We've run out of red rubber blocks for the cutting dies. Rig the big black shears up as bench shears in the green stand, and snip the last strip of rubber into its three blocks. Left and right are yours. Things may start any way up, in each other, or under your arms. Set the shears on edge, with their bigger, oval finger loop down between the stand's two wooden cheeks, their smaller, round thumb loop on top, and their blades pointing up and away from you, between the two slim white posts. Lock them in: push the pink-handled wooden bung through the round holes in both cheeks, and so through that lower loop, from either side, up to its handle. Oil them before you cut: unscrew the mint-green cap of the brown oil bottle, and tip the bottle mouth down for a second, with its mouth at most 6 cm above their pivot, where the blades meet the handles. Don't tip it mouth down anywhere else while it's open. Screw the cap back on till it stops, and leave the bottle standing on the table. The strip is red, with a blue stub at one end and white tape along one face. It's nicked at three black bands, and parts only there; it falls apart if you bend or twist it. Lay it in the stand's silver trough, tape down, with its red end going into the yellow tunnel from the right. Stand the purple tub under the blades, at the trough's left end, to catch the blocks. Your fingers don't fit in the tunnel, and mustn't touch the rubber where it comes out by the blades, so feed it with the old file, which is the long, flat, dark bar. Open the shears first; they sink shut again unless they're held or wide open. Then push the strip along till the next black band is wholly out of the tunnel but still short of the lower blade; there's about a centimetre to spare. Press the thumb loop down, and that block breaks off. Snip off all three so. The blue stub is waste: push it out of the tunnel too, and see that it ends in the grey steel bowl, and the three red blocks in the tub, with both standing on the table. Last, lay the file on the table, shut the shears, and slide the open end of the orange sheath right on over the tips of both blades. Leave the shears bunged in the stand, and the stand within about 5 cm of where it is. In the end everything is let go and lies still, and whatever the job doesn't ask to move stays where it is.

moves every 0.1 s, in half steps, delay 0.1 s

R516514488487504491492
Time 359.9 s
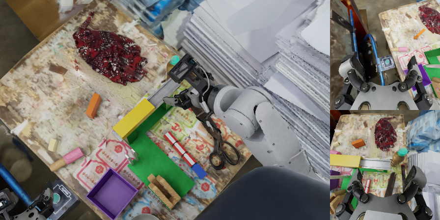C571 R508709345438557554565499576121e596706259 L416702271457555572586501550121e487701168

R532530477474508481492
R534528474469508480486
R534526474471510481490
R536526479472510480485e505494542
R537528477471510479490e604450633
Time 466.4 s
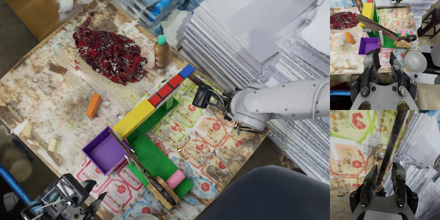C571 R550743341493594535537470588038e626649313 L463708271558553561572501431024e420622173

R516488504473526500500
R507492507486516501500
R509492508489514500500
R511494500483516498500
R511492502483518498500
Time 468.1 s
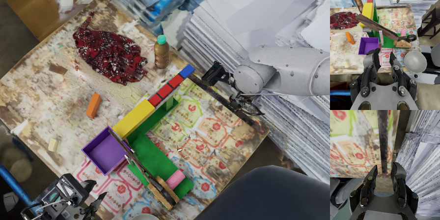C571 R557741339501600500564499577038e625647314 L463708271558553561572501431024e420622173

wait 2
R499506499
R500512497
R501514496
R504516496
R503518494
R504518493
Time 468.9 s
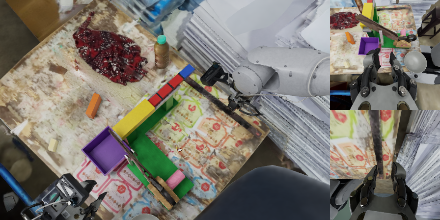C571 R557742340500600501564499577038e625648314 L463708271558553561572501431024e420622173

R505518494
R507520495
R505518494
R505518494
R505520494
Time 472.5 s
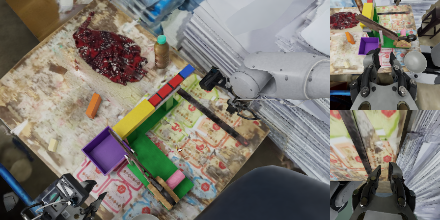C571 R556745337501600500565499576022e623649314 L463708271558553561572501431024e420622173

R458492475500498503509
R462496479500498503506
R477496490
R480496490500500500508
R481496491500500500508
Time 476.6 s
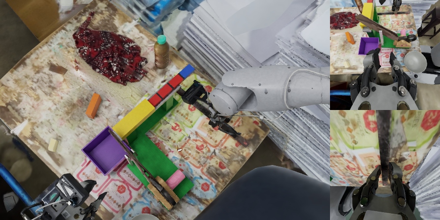C571 R543750329501600501564499577020e615655318 L463708271558553561572501431024e420622173

R500500500500500500481
R500500500500500500481
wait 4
R503492500 L513506498512506508500
R503482500 L525512496523512519500
R516464509501498499490 L536516490526516521500
R528452520504496498490 L535514489526516521500
R525450531511488491490 L535516489526514521500
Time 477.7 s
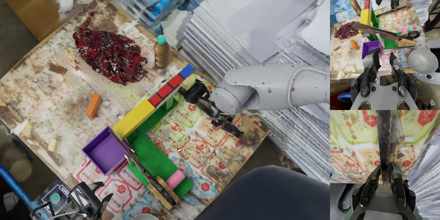C571 R546747329502600500563498578020e616653317 L467710271556551565564522427024e420624173

R516450533515482487490 L535516489526514521500
R503454530518476484490 L536516487526516521500
R500458527519474482490 L535518489526516521500e499526499
R497460527519472482490 L538518488525516520500e499528501
R498460528519472482490 L535516491528516520500
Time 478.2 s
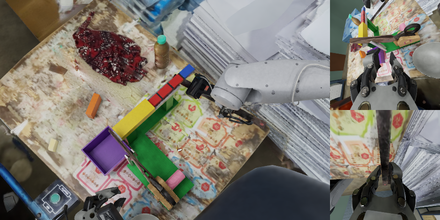C571 R551736337515597516547478586020e616649319 L475714269555546570547553429024e420628173

R498458528518472481490 L535516491526516521500
R498458528518472481490e468458520 L536520490526516521500
R499460531519472482490e466440523 L538518488526516521500
R502456540520470481490 L536520487525516523500
R502458545519470479490 L535518489525516523500
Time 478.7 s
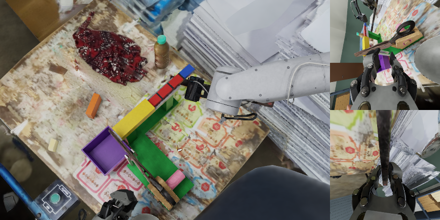C571 R552728345526590536519459589020e610642323 L482718268556538573524577441024e420633176

R503462544518472481490 L536518490525516520500
R506464549515470481490 L534520490526516521500e503530514
R508464553513470482490 L534520490526516521500e503532511
R513470560511470483490e503466497 L534516493526514521500
R517474564509470481490e506464497 L534516493528516523500
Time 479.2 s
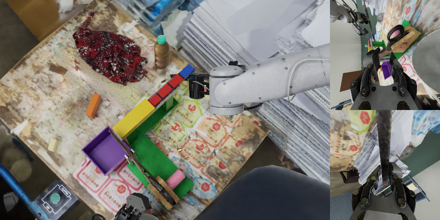C571 R554720355528580553490448585020e606634324 L489722266559533574501591459024e420638180

R520474573508472483490 L532516492526514521500
R516478574505472486490 L529518489523514519500
R517486556502482491490 L524512492515510514500
R518488554502484491490 L520512496515508514500
R518488566501478487490e511482494 L522510496521510516500
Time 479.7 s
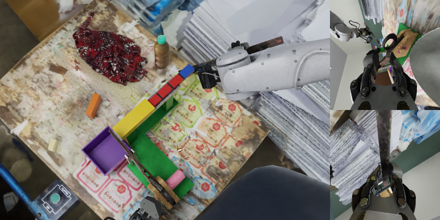C571 R558716372524574563460448576020e610629323 L496726264562527573479596482024e421644185

R521488563501482490490e510482495 L522512493518510513500
R520484564502480489490 L511506497507506507500
R517484570502476489490 L503502500
R518488563501482490490
R521488563498482490490
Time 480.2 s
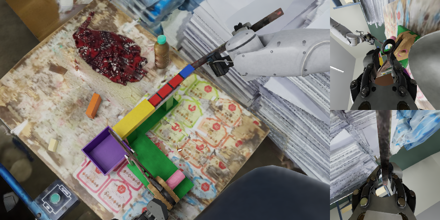C571 R562714386519572567441454566020e613626321 L499727263564525572472596492024e422646186

R519488569497476489490
R516488550500486494490
R513492539496490499490
R507498539487484499490
R509496541485486502490
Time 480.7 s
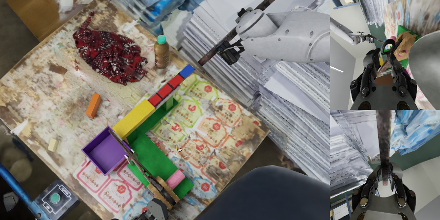C571 R565713399511575565427462557020e614625320 L499727264564525572471595492024e422646186

R506496532483490504490
R497500519479492508490
R493502510476496511490
R490504499472500513490
R487506493471502514490
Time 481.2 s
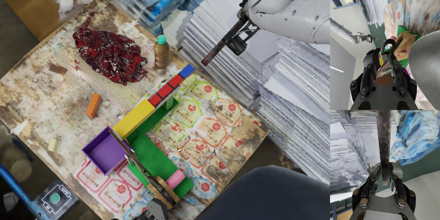C571 R565715403501587549425469558020e612624321 L499727264564525572471595492024e422646186

R484508491471502514490
R485506492475502512490
R486504495481502512490
R490500499490500508490e476486505
R490500499492500506490e471484506
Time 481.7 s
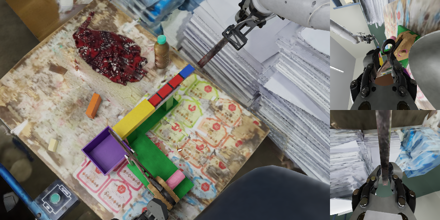C571 R563718400492596527429475566020e607623323 L499727264564526572471595492024e422646186

R491500495486500506490
R490502496485500508490
R494508495485502505490
R497506497492502503490
Re487494502
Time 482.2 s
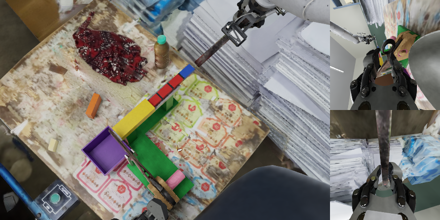C571 R561719398486598516431479569020e601622324 L499727264564526572471595492024e422646186

Re492492500
R497496503
R494496503
R496496502
R496498502
R496498502
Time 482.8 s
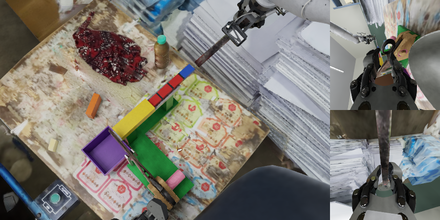C571 R561719398486598515431479569020e600622325 L499727264564526572471595492024e422647186

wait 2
R491500495499500499490 L510500509
R484500488497500497490 L519500518
R481500482496498496490 L524500522
R478502480 L522500520
R476500478496500496490e472480501 L522500520
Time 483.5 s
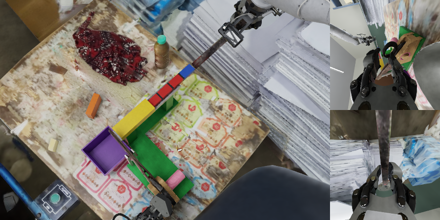C571 R558719396488598514431481570020e598621325 L503727267564526572471595492024e423648189

R473498476494500495490e465474500 L525500520
R476496476497498492490 L516504512501500499491
R475498471494498492490 L509506505501500499491
R472498466493498493490 L501492501500500500491
R467498467494500495490e459476498 L501474501
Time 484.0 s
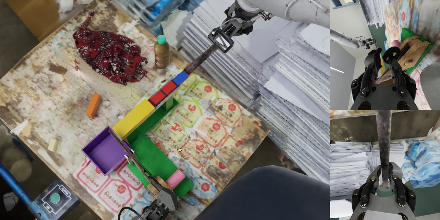C571 R552719390492599509430488570020e592617325 L506728271564525572471595492016e424650193

R466500466494500495490e456474495 L500462503
R473498470497498492490 L500460503
R475500469495498493490 L497458506
R473500467495498493490 L495458509
R469500469495498493490e454480491 L491458510e493480478
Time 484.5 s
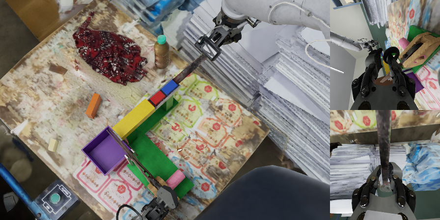C571 R544718382496600505430494571020e584613324 L506719272565526572471595492013e422645191

R466500466496498496490e447478490 L489458512e493482478
R472500472497498494490 L492474509
R476500470495500493490 L499488504
R479500473497500494490
R482502475e465484487
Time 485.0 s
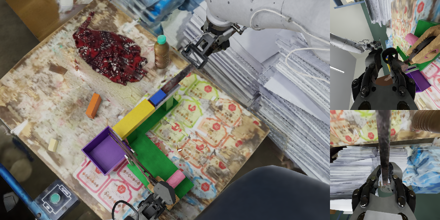C571 R536718375499600501430498571020e575609322 L504714273565526572471595492013e421641188

R482502478e464482486
R486500482
R488500484
R489500485
R491500489
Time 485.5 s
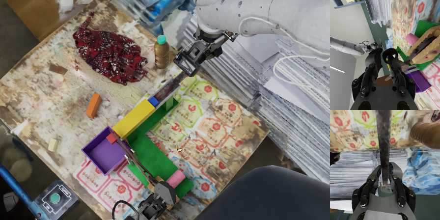C571 R531718370499600501429499571020e569607320 L505713273565525572471595492013e421641188

R495500493e477490490
R495500493e474488487
R498498493
R497500492
R497500492
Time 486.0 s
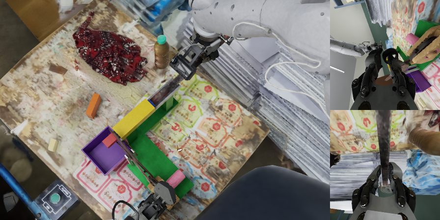C571 R528718367499600501429499571020e565605318 L504713273565525572471595492013e421641188

R500500494
Re487494493
Re488496495
R506500503
R506500503
